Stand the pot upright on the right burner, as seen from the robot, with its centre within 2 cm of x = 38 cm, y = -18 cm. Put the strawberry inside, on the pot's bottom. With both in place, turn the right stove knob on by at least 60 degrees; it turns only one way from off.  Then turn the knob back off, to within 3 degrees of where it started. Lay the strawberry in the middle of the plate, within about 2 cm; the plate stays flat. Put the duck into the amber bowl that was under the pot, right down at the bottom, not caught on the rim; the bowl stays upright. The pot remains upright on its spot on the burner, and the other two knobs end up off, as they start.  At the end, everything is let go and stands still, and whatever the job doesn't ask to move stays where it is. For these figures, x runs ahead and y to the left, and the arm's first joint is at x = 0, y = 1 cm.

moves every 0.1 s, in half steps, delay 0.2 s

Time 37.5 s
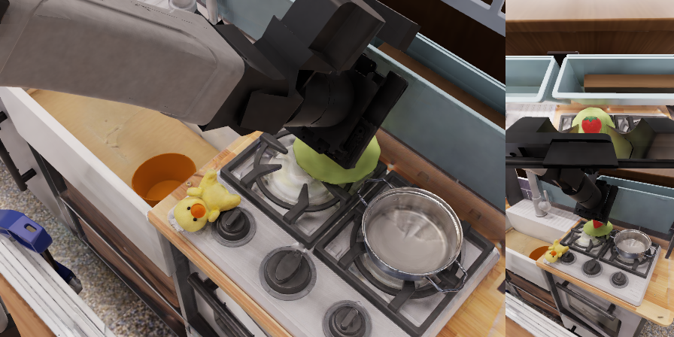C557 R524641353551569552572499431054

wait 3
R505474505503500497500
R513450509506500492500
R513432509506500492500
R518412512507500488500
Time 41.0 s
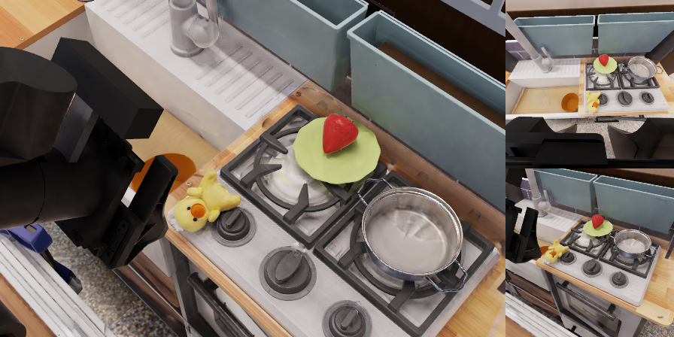C557 R476634325557562555569500428056

R529576526495498503500
R521556519495500503500
R513528509
R506512500
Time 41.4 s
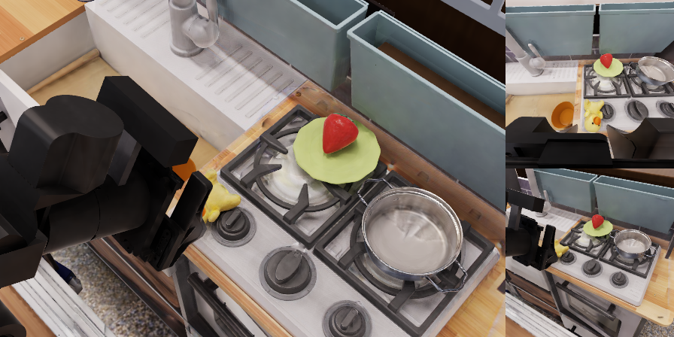C557 R483647331558560555569500428058

R501504496
hold
hold
hold
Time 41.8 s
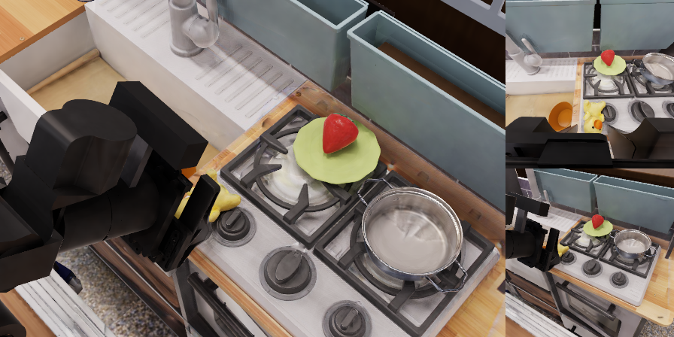C557 R483649331558560555569500428058

R501500498498500500460
R500500500498498500460
R502500500500498500460
R502500500500498500477
R502500500498500500478
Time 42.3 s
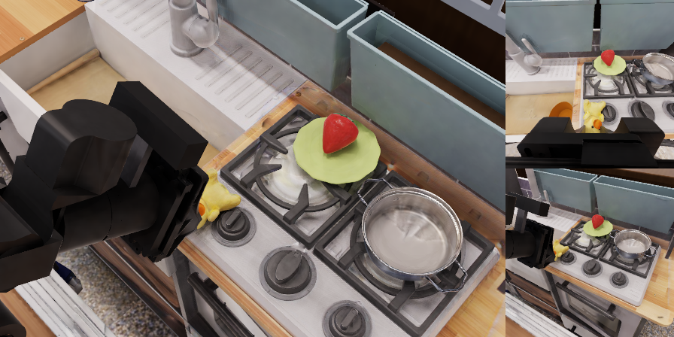C557 R483649331558560555569500428024

R500500500500500500478
R500498502500500500478
R506474507503500495490
R512450514508500492490
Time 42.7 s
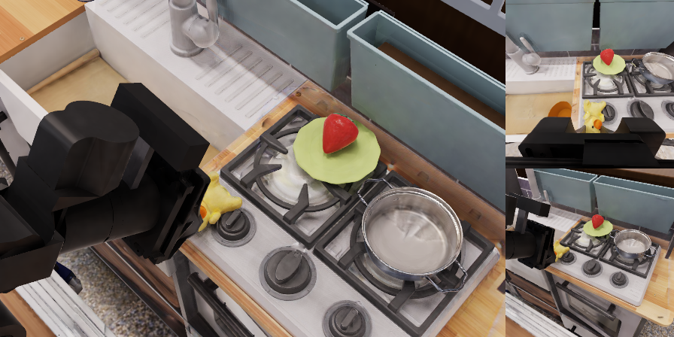C557 R483649331558561554569499428023

R514434515508500492490
R517420518510500491490
R519402518512502491490
R519390516512504491490
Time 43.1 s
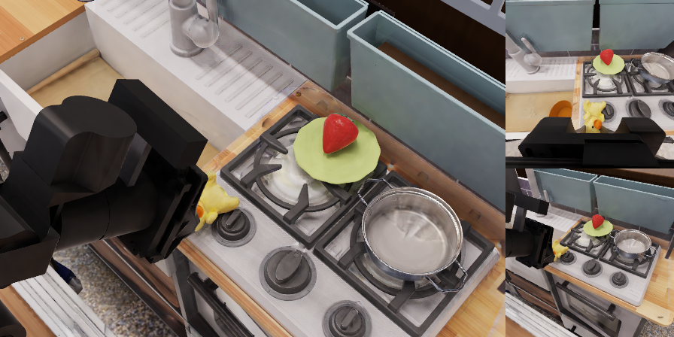C557 R483645331557562554569499428023

R506378533500518508490
R494372551488534528490
R490394565484544535490
R493428562486552535490
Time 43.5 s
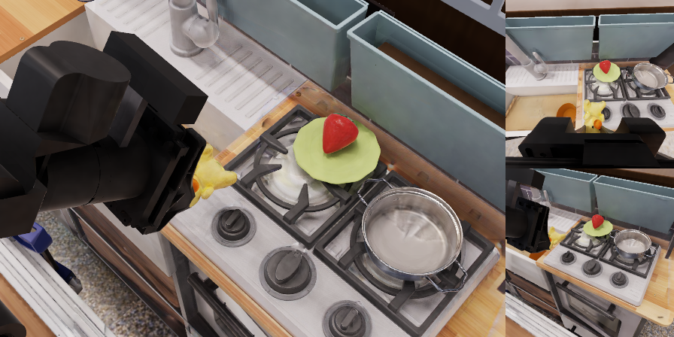C557 R480631333552571547568499426023

R485462555487552536490
R482474560487552538490
R478480568488550540490
R473484571488548542490
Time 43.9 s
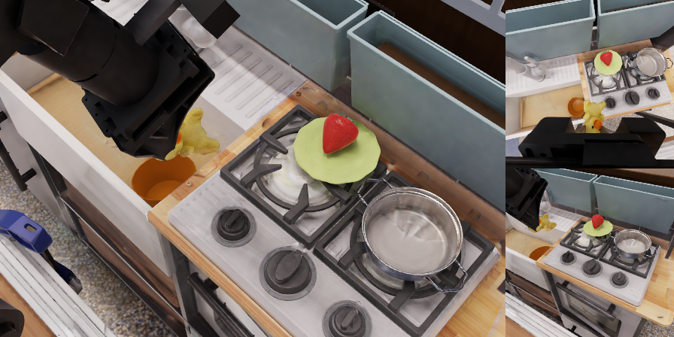C557 R476626339539590521551498414023

R468496570488546542490
R464506571486546543490
R463540565484544543490
R466568562484544541490
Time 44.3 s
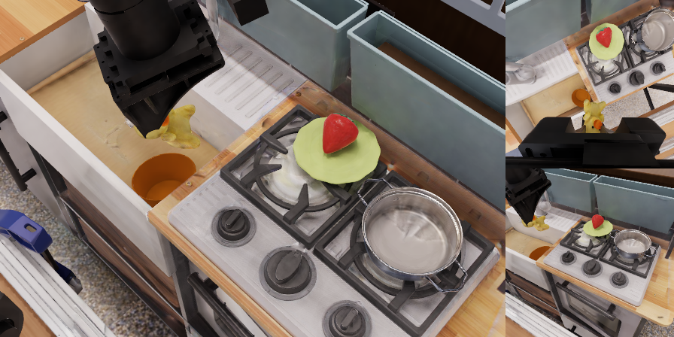C557 R472626346518598497531492405023

R468606543484536535490
R474628527488530526490
R484606519494520516490
R484578502493512514490
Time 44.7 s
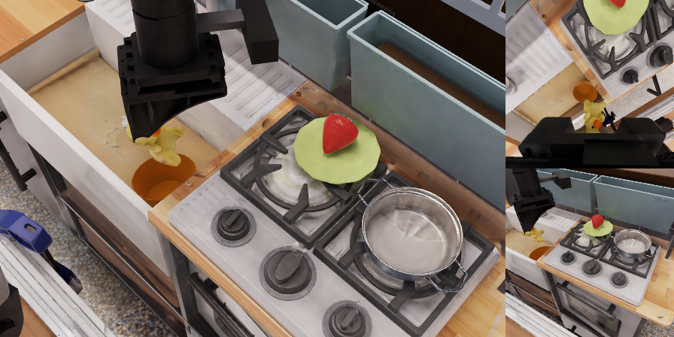C557 R469640352500599486518486403023

R491538504498508507490
R495516505501508504490
R499508502499506502490
R499508502498506500490
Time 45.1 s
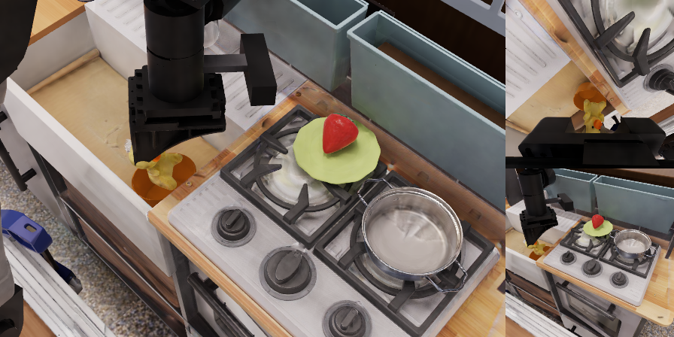C557 R467651353493598483514484402023

R500508502498506500490
R500506502
R500506502
hold
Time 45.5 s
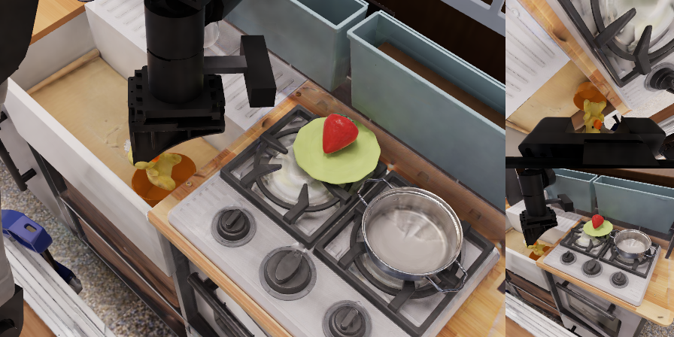C557 R466652353493598483513484402023

hold
hold
hold
R498514500519498501490
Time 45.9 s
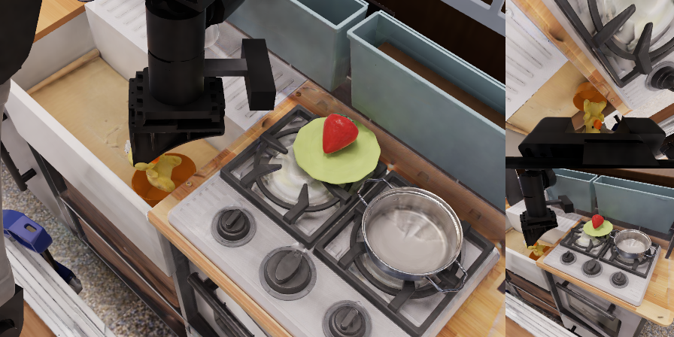C557 R466652353492598482512483402023

R496530499536496503490
R491538488526496506490
R490532492514496505490
R495514503507494502490
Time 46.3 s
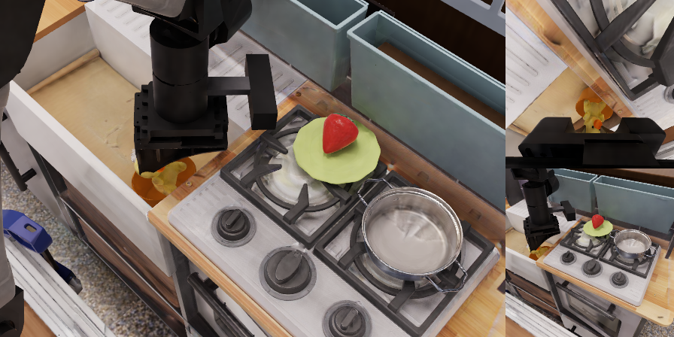C557 R467660353491599494509494401023

R496504499
R495502495
R497500495
R497500495
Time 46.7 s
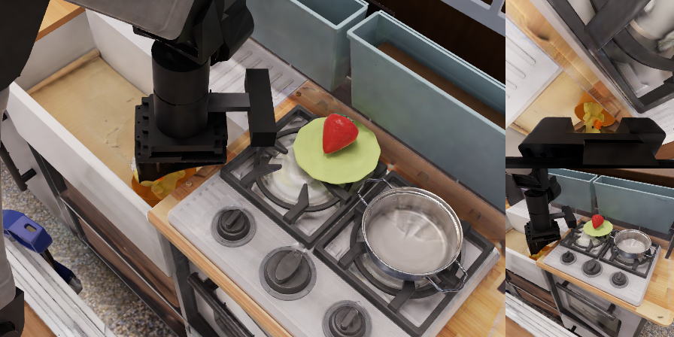C557 R467662354491600497509498400023

R497500497
R497500497
R497500497
R497500497
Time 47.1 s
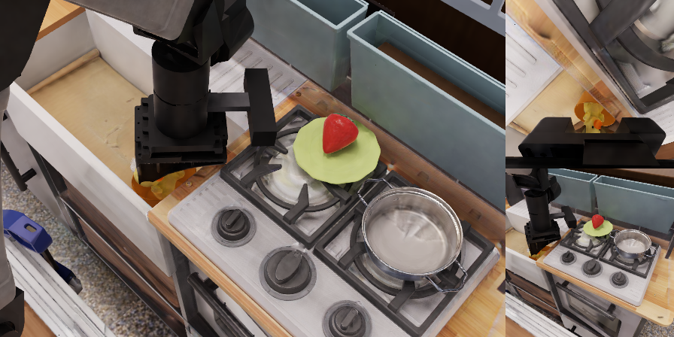C557 R467662354491600497511498401023

hold
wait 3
R500500500500500500520
R500498500500500500520
R500498500500500500518
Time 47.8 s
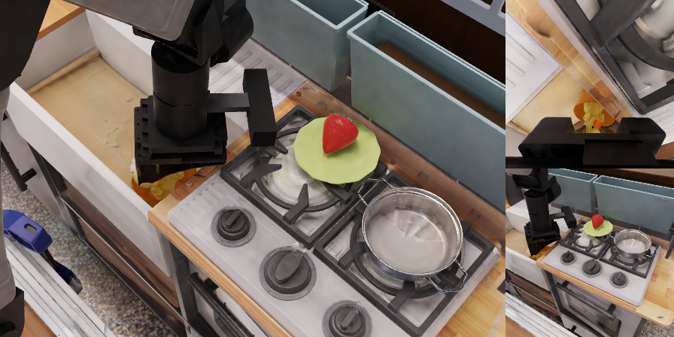C557 R466662353490599497512498401024

hold
hold
hold
hold
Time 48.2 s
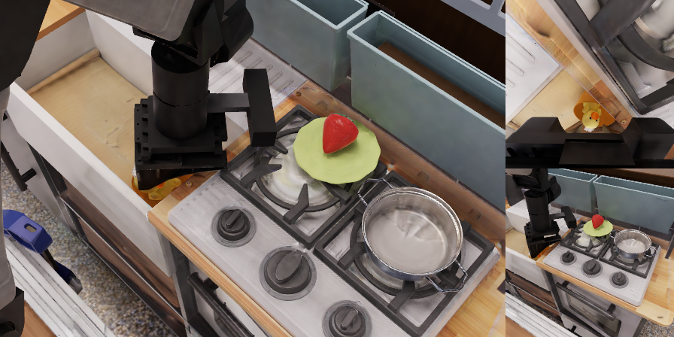C557 R466662353490599497512498401041

hold
R507482511505502497500
R511464520509500494500
R512448522509500494500
R517434527513500493500
R521418534516502490500
R521406532516502490500
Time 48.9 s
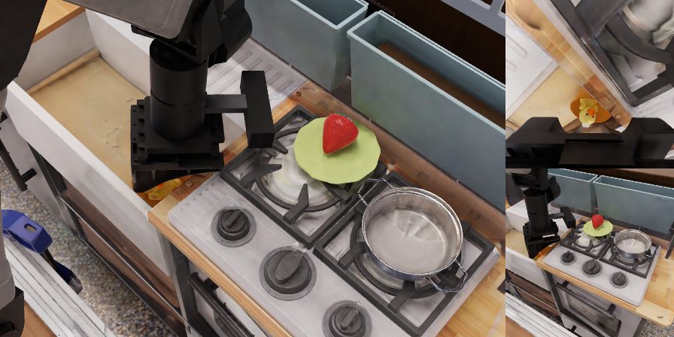C557 R465659352489599494512496401041

R503408512511502493500
R488414493505500497500
R493440496505502497500
R503462514509502494500
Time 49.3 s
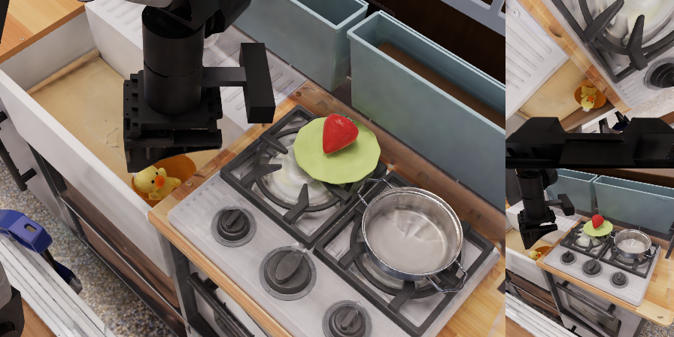C557 R465648350489599494512495401041

R507476521511502493500
R507478521511502493500
R507478521511502493500
R507478521511502493500
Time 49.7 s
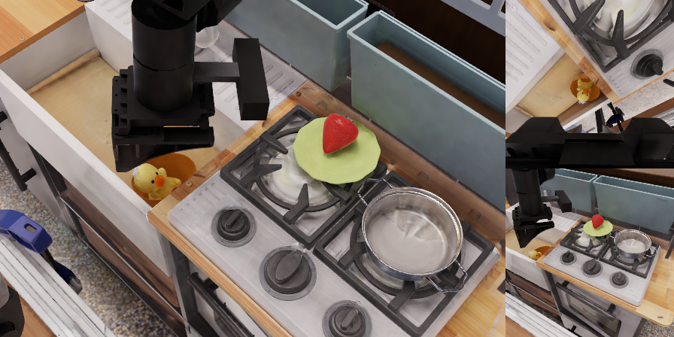C557 R463645348488599493512494401041

R507482519509502494500
R504486516505500497500
R502494508
R501498504
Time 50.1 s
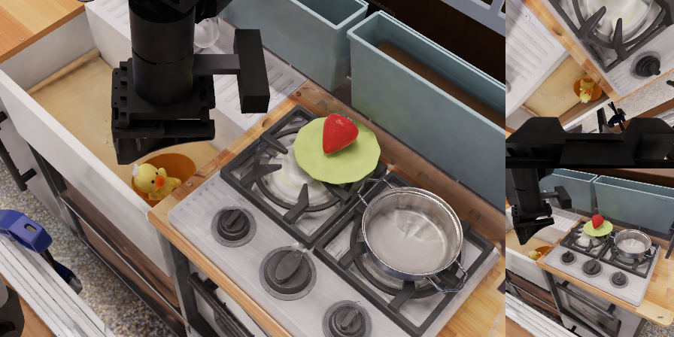C557 R464643350490599497511498401041

hold
hold
hold
hold
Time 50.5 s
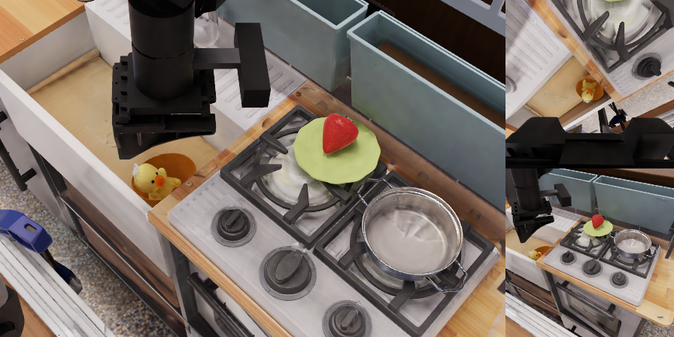C557 R464642351491600497511498401041

hold
hold
hold
hold
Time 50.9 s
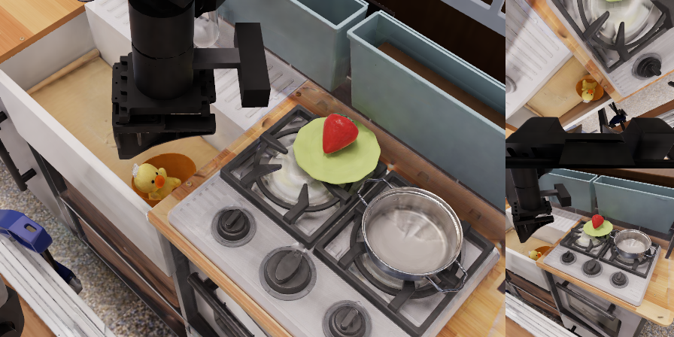C557 R464642351491600497511498401041

hold
hold
hold
hold
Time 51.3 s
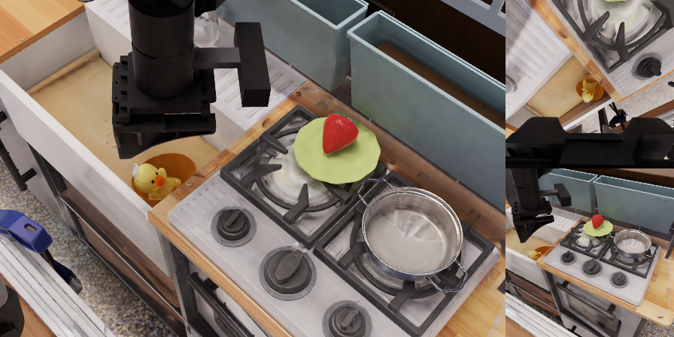C557 R464642351491600497511498401041

done
